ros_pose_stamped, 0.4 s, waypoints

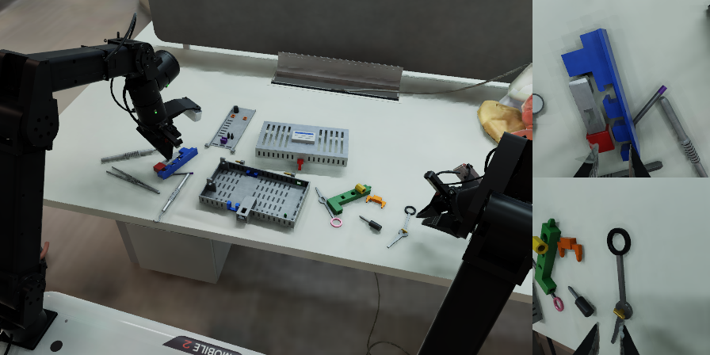R 394 -310 52, 24 57 -79, -21 -76 -61, 14. L 416 249 54, 5 -8 -99, -54 -84 4, 21. Camera -213 -181 690, 68 21 -70, 30 -95 0
right_pose: {position: {x: 0.3938, y: -0.3104, z: 0.0520}, orientation: {x: -0.935, y: 0.140, z: -0.082, w: 0.315}}
right_gripper: {position: 0.0141}
left_pose: {position: {x: 0.4159, y: 0.2493, z: 0.0539}, orientation: {x: 0.959, y: -0.280, z: 0.038, w: 0.033}}
left_gripper: {position: 0.0212}

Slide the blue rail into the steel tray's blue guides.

right_pose: {position: {x: 0.3937, y: -0.3103, z: 0.0520}, orientation: {x: -0.935, y: 0.139, z: -0.083, w: 0.315}}
right_gripper: {position: 0.0150}
left_pose: {position: {x: 0.4307, y: 0.2416, z: 0.0621}, orientation: {x: 0.987, y: -0.131, z: 0.047, w: 0.079}}
left_gripper: {position: 0.0226}
